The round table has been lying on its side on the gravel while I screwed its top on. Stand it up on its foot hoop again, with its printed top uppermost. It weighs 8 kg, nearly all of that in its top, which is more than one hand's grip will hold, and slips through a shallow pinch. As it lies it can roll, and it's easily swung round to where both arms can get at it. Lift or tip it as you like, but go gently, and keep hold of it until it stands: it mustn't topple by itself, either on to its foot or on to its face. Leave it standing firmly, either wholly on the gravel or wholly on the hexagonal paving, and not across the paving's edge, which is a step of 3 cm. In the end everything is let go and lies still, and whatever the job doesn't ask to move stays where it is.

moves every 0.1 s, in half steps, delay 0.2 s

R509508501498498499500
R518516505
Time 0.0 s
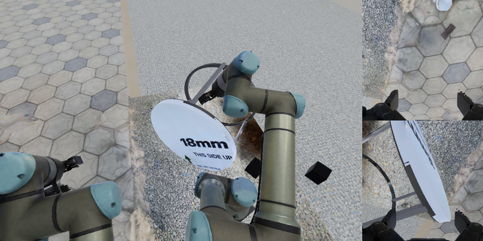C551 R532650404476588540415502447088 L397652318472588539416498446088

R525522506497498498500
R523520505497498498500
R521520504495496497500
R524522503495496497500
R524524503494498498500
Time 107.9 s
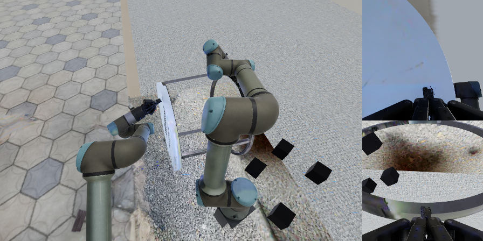C551 R585677474561578517474500596001 L470691445580483557487401490001

L502500501
hold
L503500502
hold
L503500502
L504502500
L500500500
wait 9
R502502501
R503504499
hold
R503506499 L502500501
R503504499
R504506500 L502498501
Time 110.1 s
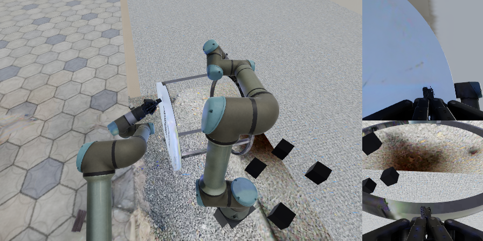C551 R585677474561578517474500596001 L470691446580483557487401490001

R504508500 L503498499
R503506499
R501506498
R501506498
R501504498
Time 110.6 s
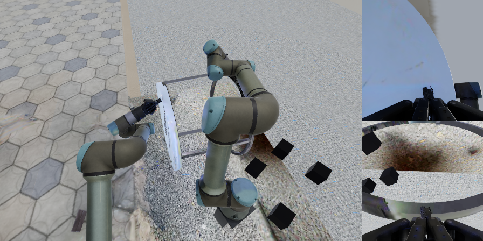C551 R585678474561578517473499596001 L470691446580483557487401490001

R500504500
R501504498
R501504498
R501504498
R503506499
R503506499 L504498500
R503506499 L506498499
R503508499 L506498499
R503508499 L506498499
R503506499 L506498499
R504506498 L506498499
R504506498 L506498499
R504508498 L506498499
R504508498 L506498499
R504506498 L506498499
R504506498 L506498499
R504508498 L506496499
R504508498 L507496497
R504508498 L508496498
R504508498 L508494498
R504508498 L508496498
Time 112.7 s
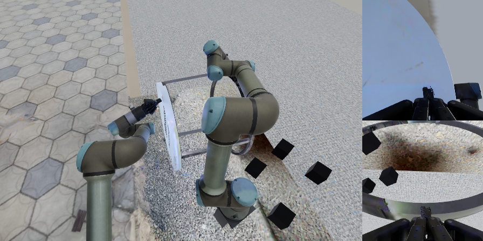C551 R585678474561577518473499596001 L470691446580484558487401490001

R504508498 L508496498
R504508498 L508496498
R504508498 L508496498
R504508498 L508496498
R504508498 L508496498
R504508498 L508496498
R504508498 L508496498
R504508498 L508494498
R504510498 L508494498
R506510499 L508494498
R507510497 L508494498
R500500500500500500500 L500500500500500500499
hold
R500498500
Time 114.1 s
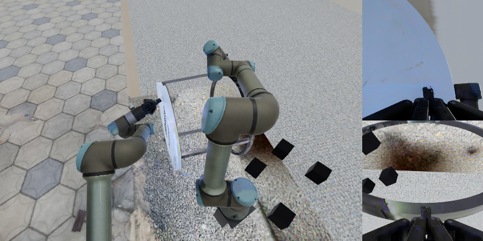C551 R585678474561577518473499596001 L470691446580484558487401490001

R500500500
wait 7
L501500498
L503498499
hold
hold
hold
hold
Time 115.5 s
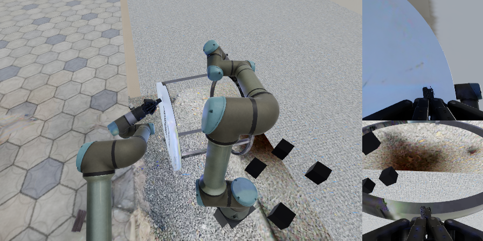C551 R585678475561577518473499596001 L470691446580484558487401491001

hold
L500496500
L500496500
L502494501
L503494499
L503494499
L503494499
L503494499
L503494499
L503496499
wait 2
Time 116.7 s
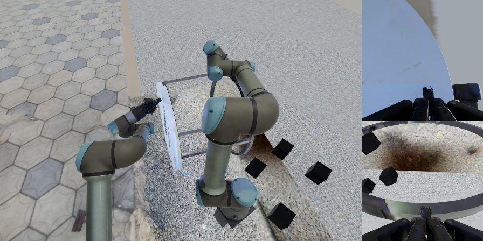C551 R585678474561577518473499596001 L470690446580484558487401491001

hold
hold
L503498499
L504498500
L504498500
L504498500
L503498499
L503498499
L503498499
L503498499
L503498499
L503498499
L500500500
hold
L498500499
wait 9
R498498499 L496500500492498497500
L489500498484498495500
R497498501500500504500 L486500496470498491500
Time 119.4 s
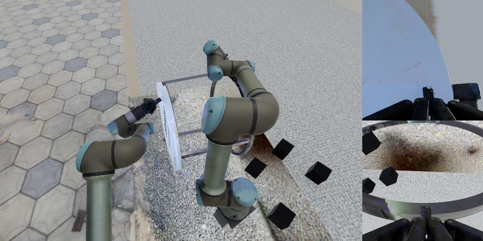C551 R585678474561577518473499596001 L470690446580484558486401491001

L486496496464498489500
R498496499498500506500 L492498495461496487500
R499496497 L492496497461496487500
R499494497498500503500 L495496497459496486500
R500496500500500504500 L495496497459498486500
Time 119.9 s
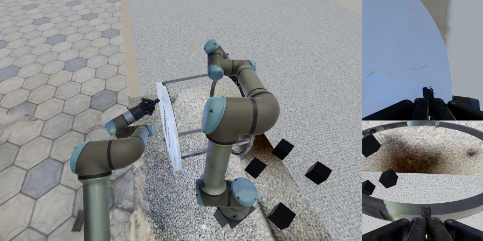C551 R585678474558580517473499596001 L467691445577495563477405520001

R500496500 L495498497459498486500
R500496500500500504500 L495498497461498487500
R498494499498500503500 L498498496460496489500
R498494499498500506500 L498496496460496489500
L499496497459496486500
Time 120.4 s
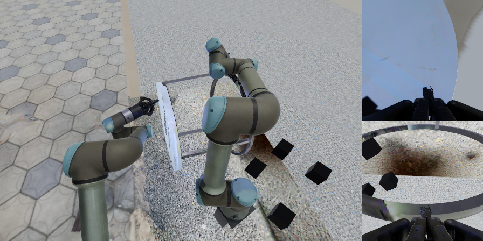C551 R584677474555582516474499596001 L466691445576508565467419549001

R501498498500500504500 L499496497459498486500
R500496500498500503500 L500498496459498486500
R500496500500500504500 L502498497460498489500
R498496499500500504500 L502498497461496487500
R499500497500500504500 L502498497461496487500
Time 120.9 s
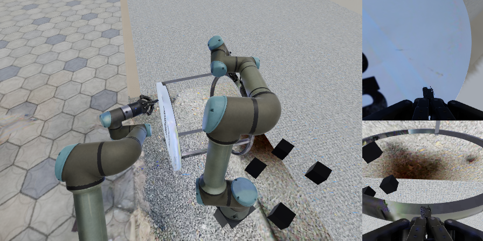C551 R584677474552584516474499596001 L466691444576521562458443570001

R499498497497500505500 L504498498459496486500
L505498496459498486500
R500498500500500504500 L507496497459498486500
R500502500500500504500 L507494497461498487500
L506494499466498490500
